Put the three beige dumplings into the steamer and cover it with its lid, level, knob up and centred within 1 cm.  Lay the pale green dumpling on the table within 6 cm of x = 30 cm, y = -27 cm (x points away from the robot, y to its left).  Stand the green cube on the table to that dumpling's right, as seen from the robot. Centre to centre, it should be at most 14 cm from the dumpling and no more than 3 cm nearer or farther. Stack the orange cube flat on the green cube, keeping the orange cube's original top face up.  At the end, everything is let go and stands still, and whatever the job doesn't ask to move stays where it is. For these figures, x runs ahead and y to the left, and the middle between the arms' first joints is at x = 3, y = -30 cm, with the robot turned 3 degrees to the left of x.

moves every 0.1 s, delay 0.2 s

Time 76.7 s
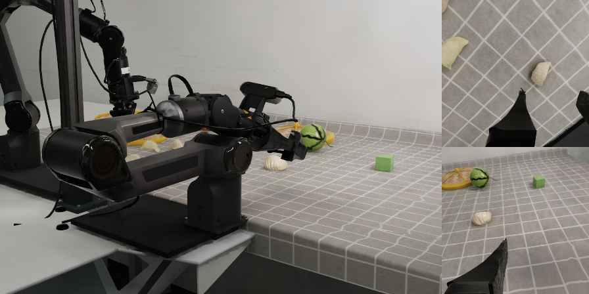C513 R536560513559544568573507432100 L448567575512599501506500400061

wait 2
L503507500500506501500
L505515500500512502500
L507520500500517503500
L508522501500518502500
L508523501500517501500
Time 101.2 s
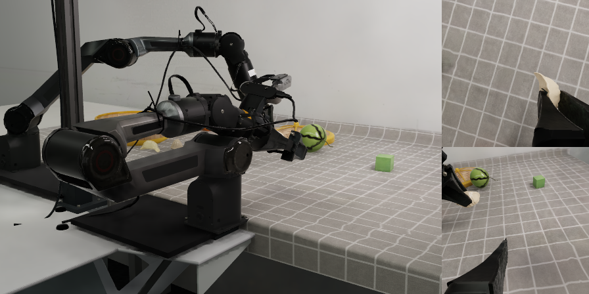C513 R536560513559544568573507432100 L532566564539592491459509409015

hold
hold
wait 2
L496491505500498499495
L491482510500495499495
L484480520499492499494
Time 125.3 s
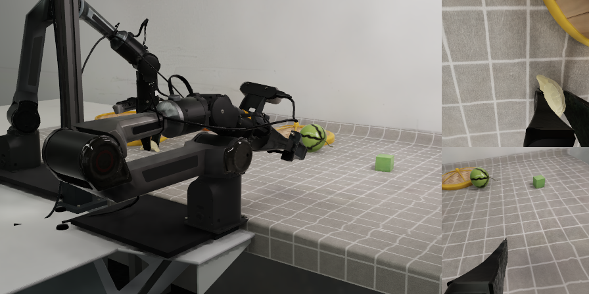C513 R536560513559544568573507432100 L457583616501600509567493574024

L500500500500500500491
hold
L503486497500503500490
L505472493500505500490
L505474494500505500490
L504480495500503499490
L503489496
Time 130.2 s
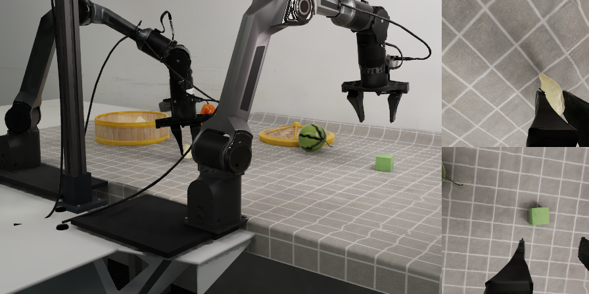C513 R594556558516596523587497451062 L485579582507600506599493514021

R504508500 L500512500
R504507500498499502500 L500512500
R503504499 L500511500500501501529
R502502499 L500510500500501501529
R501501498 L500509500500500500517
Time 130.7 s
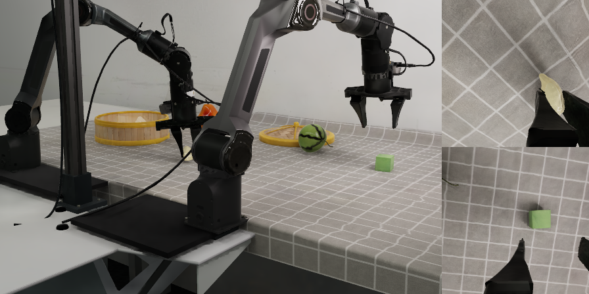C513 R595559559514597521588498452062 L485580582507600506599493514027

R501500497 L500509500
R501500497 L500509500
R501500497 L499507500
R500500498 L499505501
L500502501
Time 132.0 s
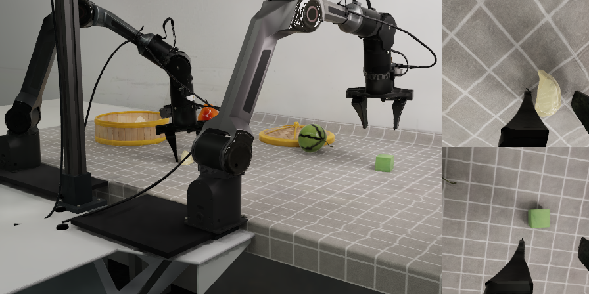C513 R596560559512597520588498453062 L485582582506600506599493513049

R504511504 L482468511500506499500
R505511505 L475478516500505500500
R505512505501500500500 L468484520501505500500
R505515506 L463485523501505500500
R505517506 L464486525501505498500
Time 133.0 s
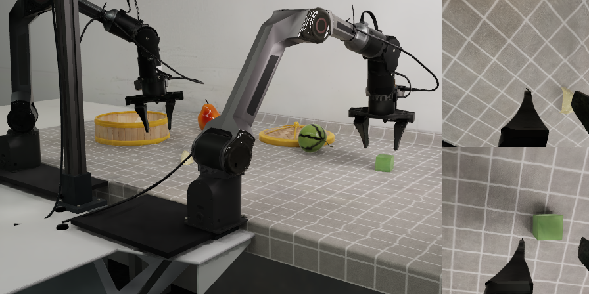C513 R597572561508598518588501453062 L464566595509599507600491500049

R505516507 L468489525503501497500
R504510506 L479491516502501497500
R504508506 L481492515502501497500
R503508506 L481492515502500497500
R503509506 L481492515502500498500
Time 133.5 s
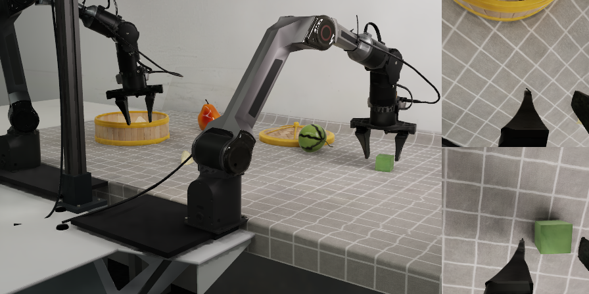C513 R599578562507598517588502453062 L452563604511599509599489499049

R502507505 L487494510
R501507504 L489494508
R500506504 L489495507501500498500
R500506504 L489494507
R499506504 L490495506502499499500
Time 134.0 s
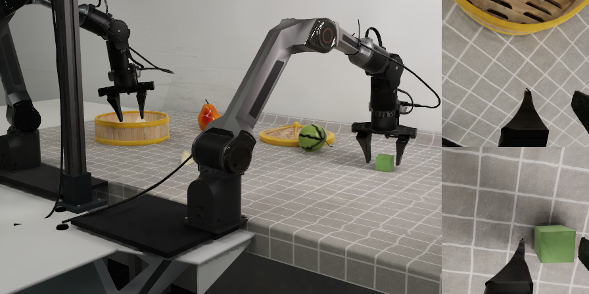C513 R600581563508598518588502452062 L446562609512599511599488498049

R499507504 L492495506
R499507504 L492495506
R499506504 L491495507
R499506504 L491495506
R498504504 L493496504
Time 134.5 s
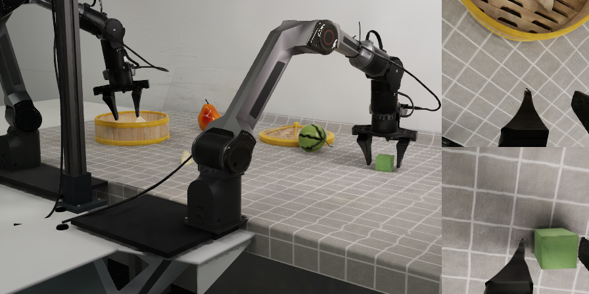C513 R600583563508598518588502452062 L443561611513598512599487499049

R498503504 L496496501
R498502503 L497497499
R498502503 L498497499
R498502503 L498497499
R498502503 L498496499
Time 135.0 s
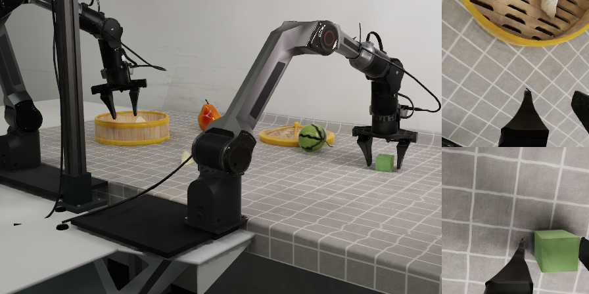C513 R600583563508598518588501452062 L441561613513598513599487499049

R498503502 L498497499
R499502501 L498499499
hold
hold
hold
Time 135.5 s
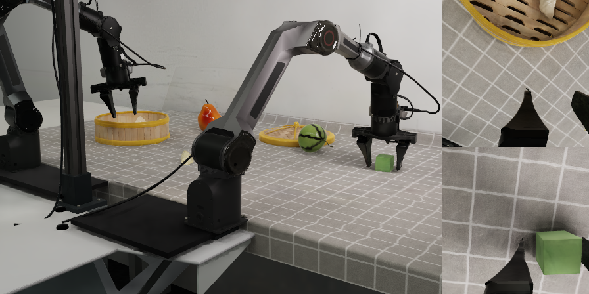C513 R600584563509598519588501452062 L441560613514598513599486499049

hold
R500500500500499501463
R500500500500499501463
R500500500500500500477
R500499500499499500495
hold
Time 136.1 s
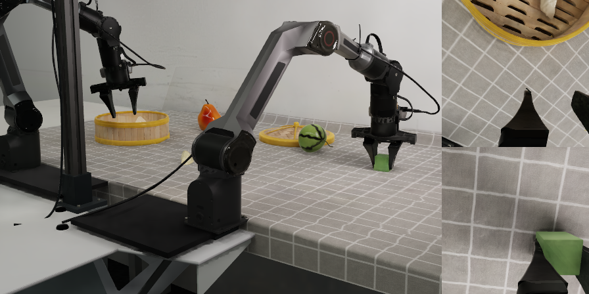C513 R600584564508598519588502452029 L441560613514598513599486499049

hold
R496486499
R492473499500501500507
R493474499
R497479500
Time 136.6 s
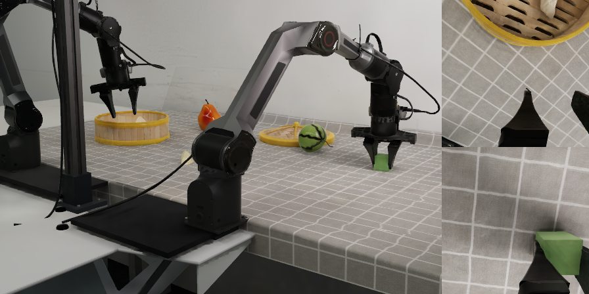C513 R599583564507598519588503452028 L441560613514598513599486499049

R500488500
R501492500
R502492500
R502492500
R501493500
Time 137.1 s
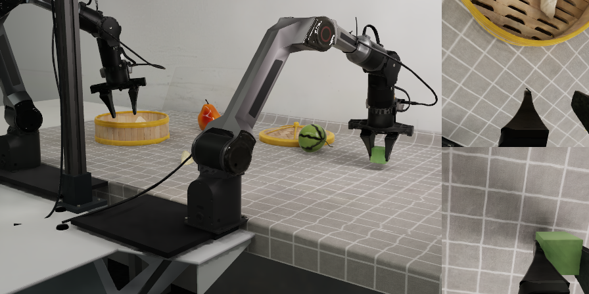C513 R598579564506598519588503452028 L441560613514598513599486499049

R501495500
R501498500
hold
hold
hold
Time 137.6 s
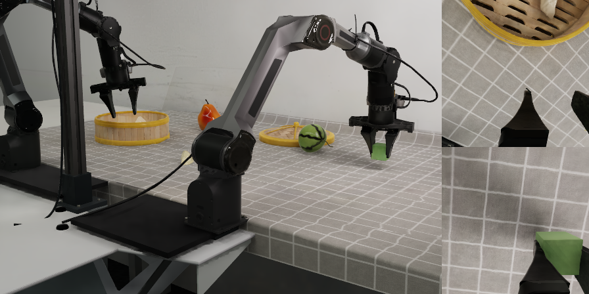C513 R598577564508598519587502452028 L441560613514598513599486499049

R487500500499499500500
R474500501
R463501501
R460502503501499500500
R460503503501499500500
R460502502
R460502502501498500500
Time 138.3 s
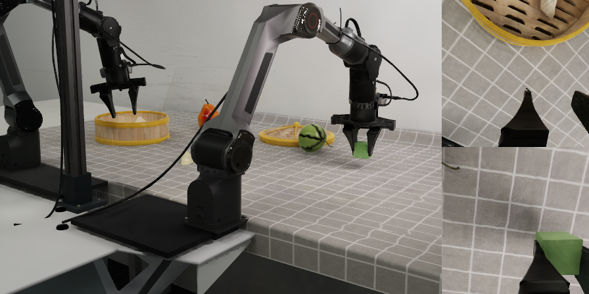C513 R586576564507598518588502453028 L441560613514598513599486499049

R460502502
R460502502500498499500
R460502502500498499500
R460503501500497499500
R460503501501497500500
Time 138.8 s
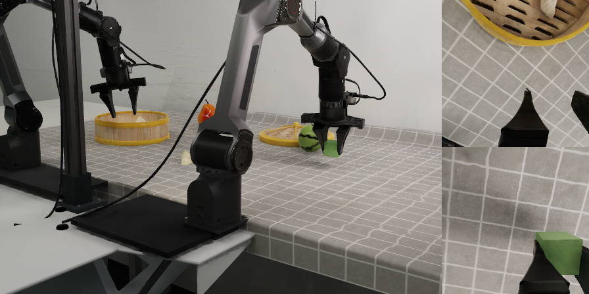C513 R569576564506598518590503456028 L441560613514598513599486499049

R460503501501496500500
R459502502501496500500
R459502502501496499500
R459502501501496499500
R460502501500495500500
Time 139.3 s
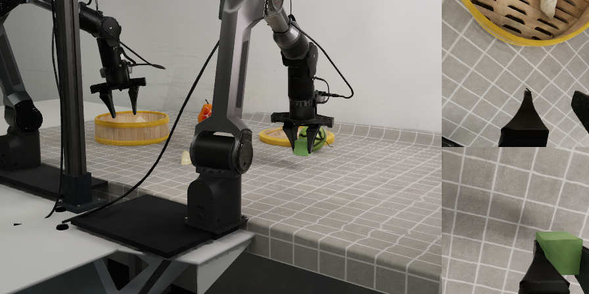C513 R551575565505598518592502461028 L441560613514598513599486499049

R460503501500495500500
R460502501500495500500
R459503500501494500500
R459502500501494500500
R459503501501494500500
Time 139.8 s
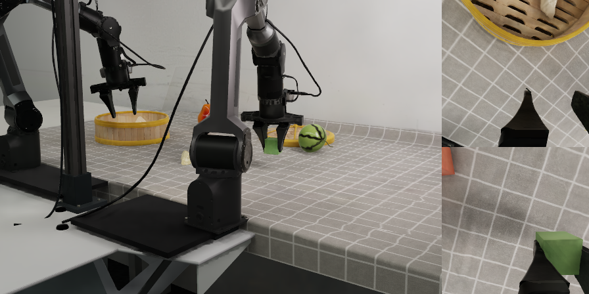C513 R534574566504598518595502468028 L441560613514598513599486499049

R459503501501494500500
R460504501501493500500
R460505501500493500500
R462507500500493500500
R474506500500496500500
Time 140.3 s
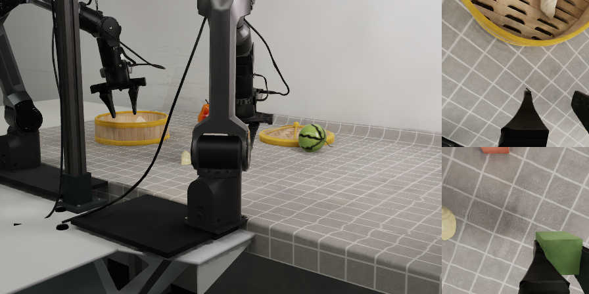C513 R516574566502598519598502478028 L441560613514598513599486499049

R480511499500497500500
R484515500501498500500
R485518499500498500500
R487518499500498500500
R492519498
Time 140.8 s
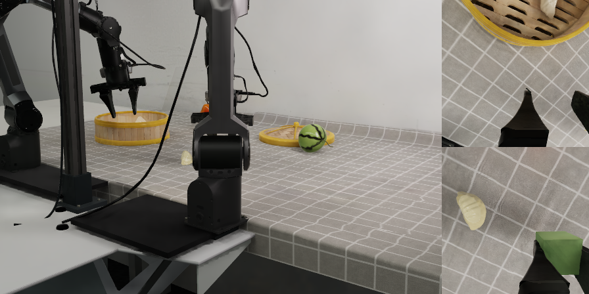C513 R506575567501598521599502484028 L441560613514598513599486499049

R496519498
R499519498
R500519498
R500518498
R500518497
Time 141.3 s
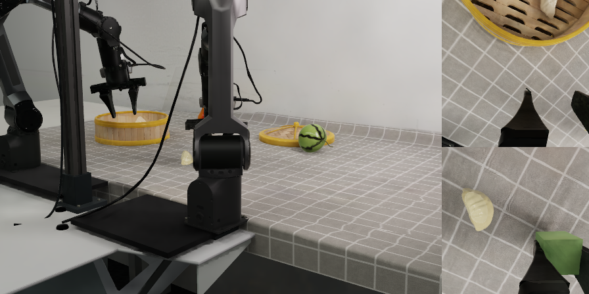C513 R503579567501598522599503485028 L441560613514598513599486499049

R500515497498500500526
R500512497498500500526
R500510497498500499514
R500509497
R500509497
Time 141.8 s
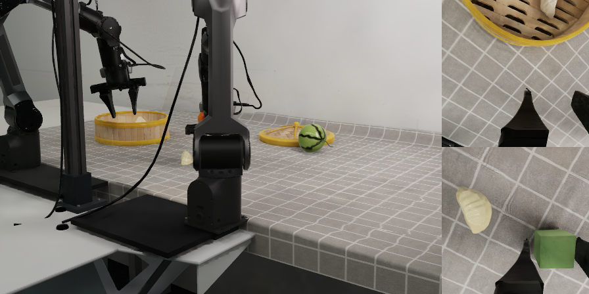C513 R503582567501598521599502485052 L441560613514598513599486499049

R500509497
R500508497
R500505498
R500503499
hold
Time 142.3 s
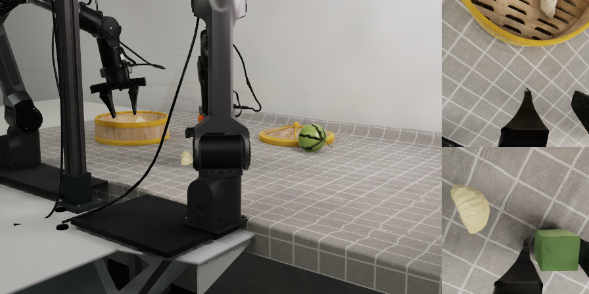C513 R503583567502598520599502485053 L441560613514598513599486499049

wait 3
R500485499
R500469497
R502461507499501501513
R504457520500503501513
R505466532500504501517
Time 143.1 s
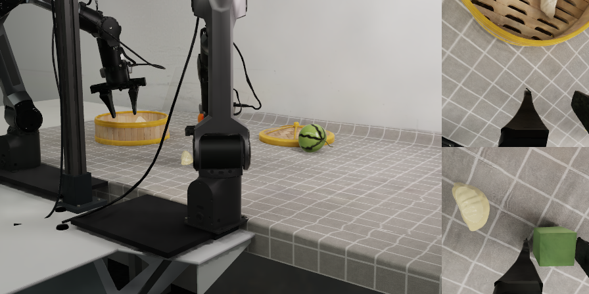C513 R503580567502598520599501485056 L441560613514598513599486499049

R507476538499505502510
R509488539497506502505
R509493539497506502500
R509495539497506502500
R509496539497506502500
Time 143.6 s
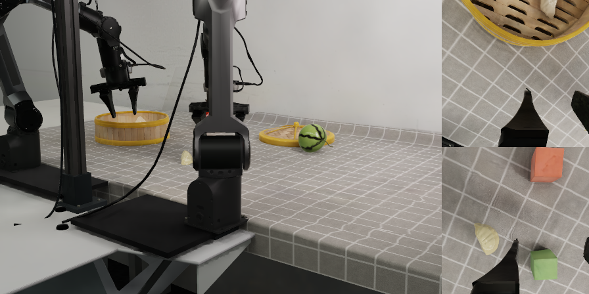C513 R505570581503598519598501480075 L441560613514598513599486499049

R509500539497506502500
R509503538498506502500
R507502524498505502500
R505507517498504502500
R505511514499503502500
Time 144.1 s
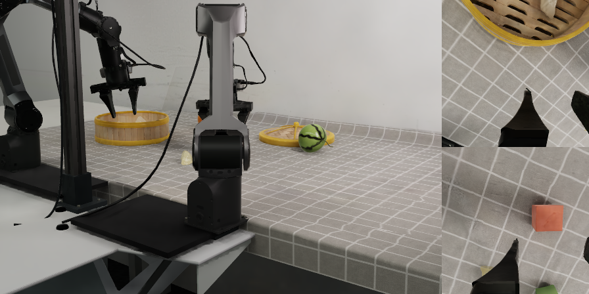C513 R508572598503599516597501474075 L441560613514598513599486499049

R504513515499503502500
R503508510
R502506507
R502505504
R502506504
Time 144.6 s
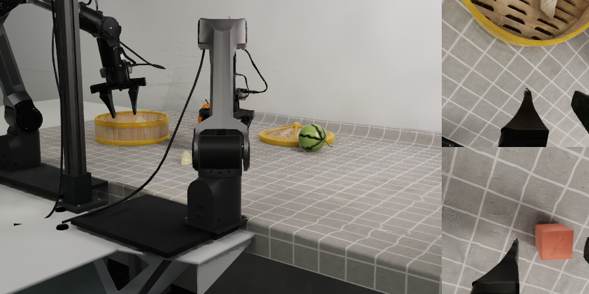C513 R510578603503599514596501472075 L441560613514598513599486499049

R502506505
R502505505
R502505504
R502505503
R502506502
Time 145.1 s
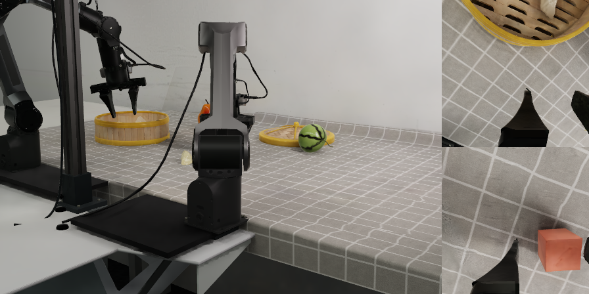C513 R510582604503599514596501472075 L441560613514598513599486499049

R502504501
R502501501
hold
R501498501
R501498501
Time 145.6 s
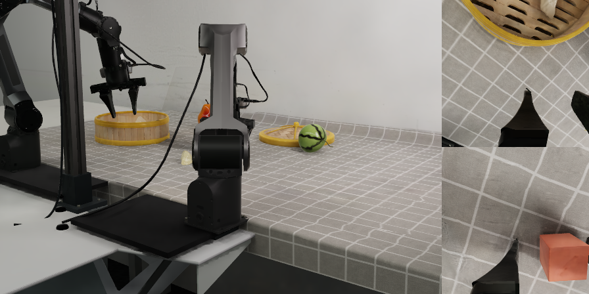C513 R510584604503599514596501472075 L441560612514598513599486499049

R501498501
R501498501
R501498501
R500498501
R500498501
R500498501
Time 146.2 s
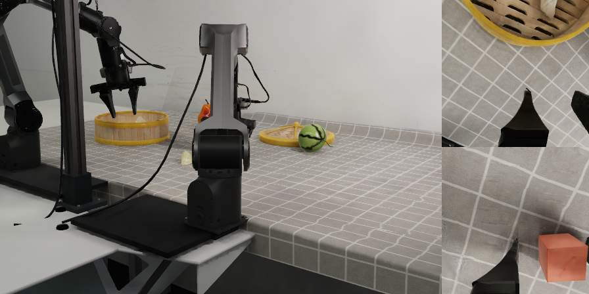C513 R510584604502599514596502471075 L441560612514598513599486499049

R500498501
R500498501
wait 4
R500499497500500500460
R500500494500500500460
R500500494500500500464
R500500496500500500483
R500498498501500499494
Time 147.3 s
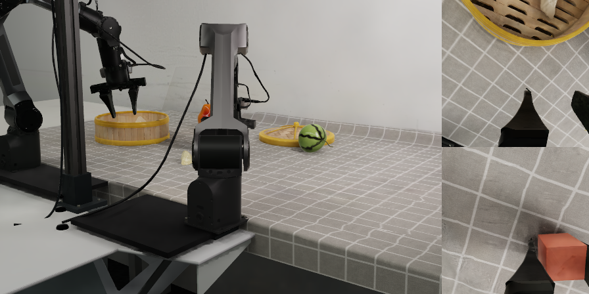C513 R510584604502599514596502471036 L441560612514598513599486499049

R500499498
R500499498
R499499499
R499486496500499500506
R498474494
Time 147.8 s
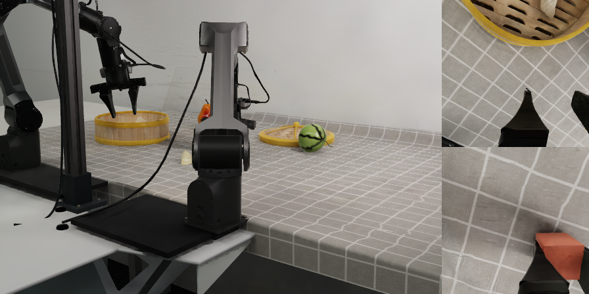C513 R510584603502599514595502470028 L441560612514598513599486499049

R496468482499498500500
R493467471499497500500
R494479475498497500500
R495492485498498500500
R496500493498498500500
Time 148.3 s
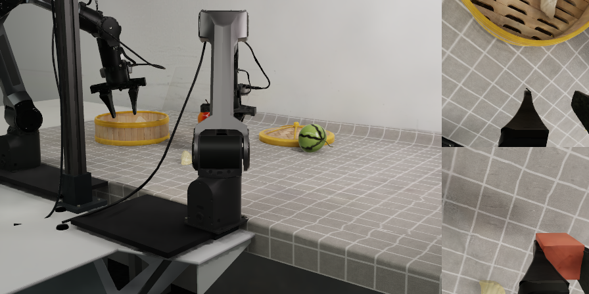C513 R510574599502599516595503470028 L441560612514598513599486499049

R497503495497498500500
R497502496
R498501497
R498501498
hold
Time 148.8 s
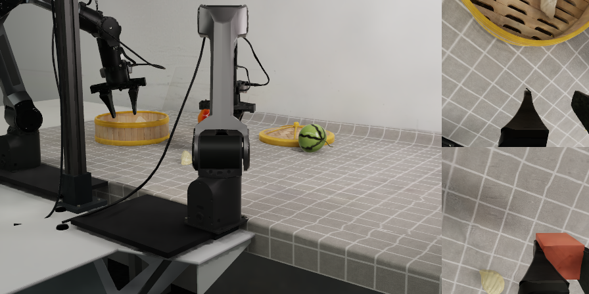C513 R510572597502599516596503471028 L441560612514598513599486499049

hold
hold
hold
hold
hold
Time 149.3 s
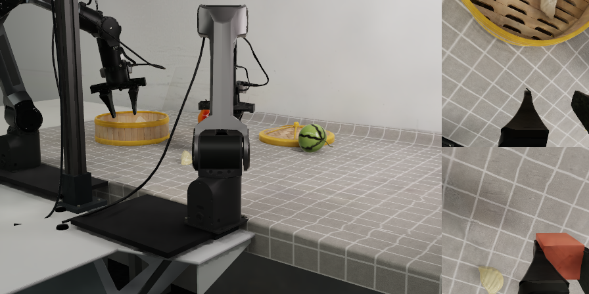C513 R509572596502599514596502472028 L441560612514598513599486499049

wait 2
R498499489
R495496478500498500500
R493494468
R492490467502497500500
R492489467503496500500
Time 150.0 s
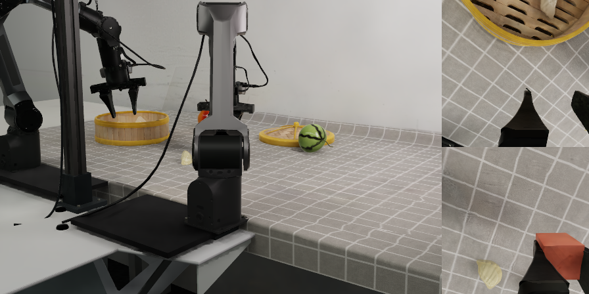C513 R508572591502599512596501473028 L441560612514598513599486499049

R492489467503496500500
R492492466503496500500
R492494468503496500500
R495496478502497500500
R496502483502498500500
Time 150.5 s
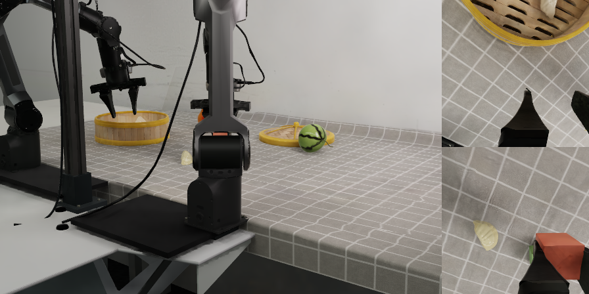C513 R505569577501599513598502478028 L441560612514598513599486499049

R497506486502498500500
R497508486502498500500
R497506489
R498506495
R499506499
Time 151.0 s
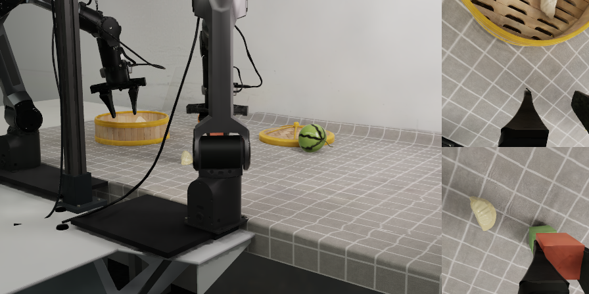C513 R504571569501599512598502481028 L441560612514598513599486499049

R500507501
R500509500
R501510500
R501511500
R501509500
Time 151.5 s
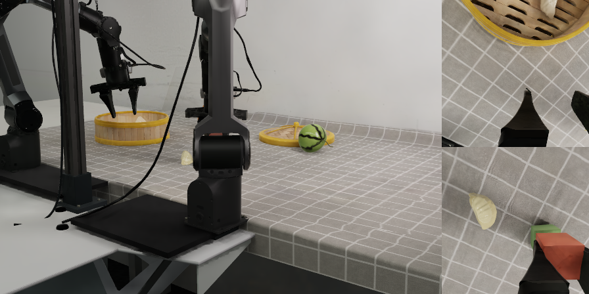C513 R503573568500599514598502482028 L441560612514598513599486499049

R501507499
R501505499
R501505499
R501505499
R501505499
R501504499
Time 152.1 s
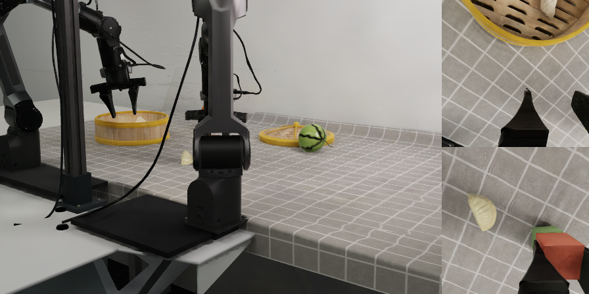C513 R503574569500599515598502482028 L441560612514598513599486499049

R501502499
hold
hold
hold
hold
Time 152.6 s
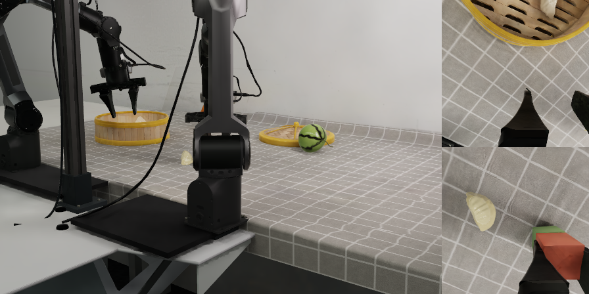C513 R503575568500599515598502482028 L441560612514598513599486499049

R501500500500500500525
R501499500500500500525
R500499500500500500515
hold
R499485499
R500470498
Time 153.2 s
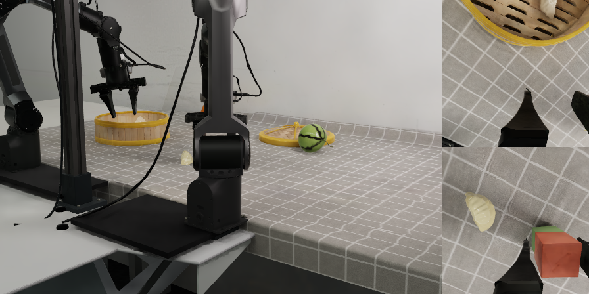C513 R503575568500599515598502482053 L441560612514598513599486499049

R503449500504500500500
R505433503508499500500
R513436514512500500495
R520444523514502500495
R525460529514504500492
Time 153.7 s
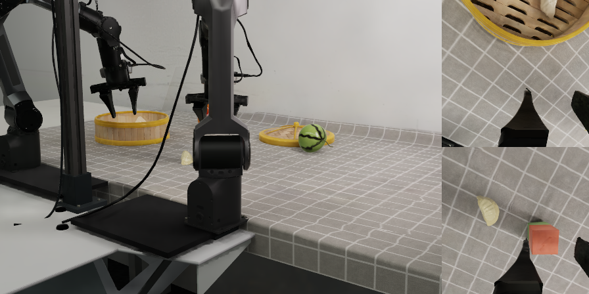C513 R504561569501598519598503482052 L441560612514598513599486499049

R526472531514504499494
R526482534513503499494
R527488537514503499500
R527492539514502498500
R527493539514502498500
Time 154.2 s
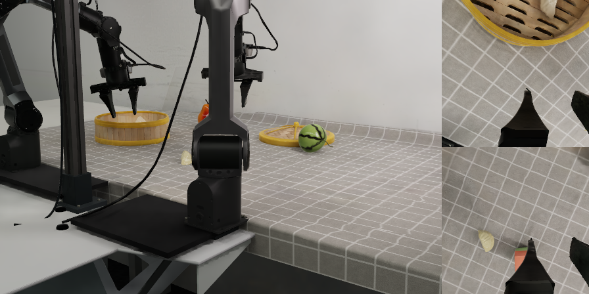C513 R514549580504593536597504478041 L441560612514598513599486499049

R527493540514502498500
R527492539514502498500
R527491539514502497500
R527491539514502497500
R528491540514502496500
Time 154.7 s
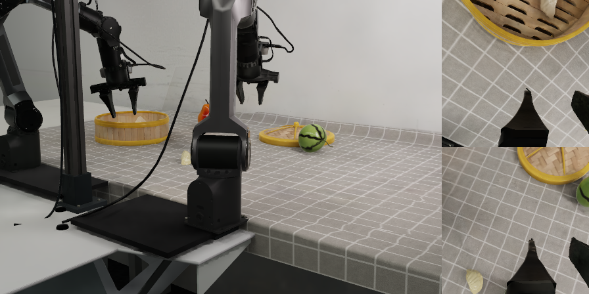C513 R525549595509586550597505475041 L441560612514598513599486499049

R529491540514502496500
R529490539514501495500
R529489539514501495500
R529490538514501495500
R529491538514501495500
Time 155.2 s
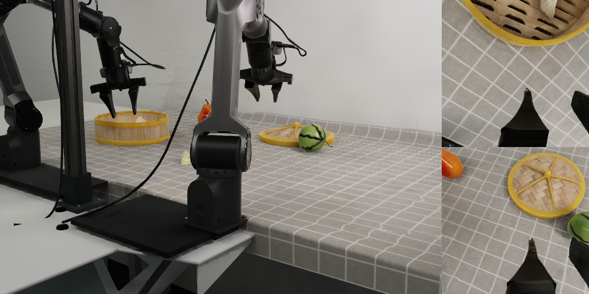C513 R536549609514577563596504473041 L441560612514598513599486499049

R529496537514501495500
R529499537514501494500
R520498526510501496500
R516502521509500496500
R514504518509500496500
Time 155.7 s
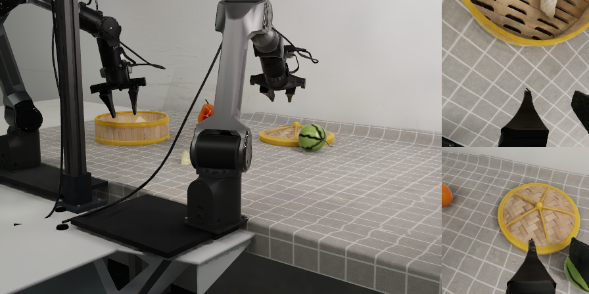C513 R546551623519565573596502472041 L441560612514598513599486499049

R514506518510500496500
R511502513508500497500
R508502508507500497500
R506503505505500498500
R505506503505500498500
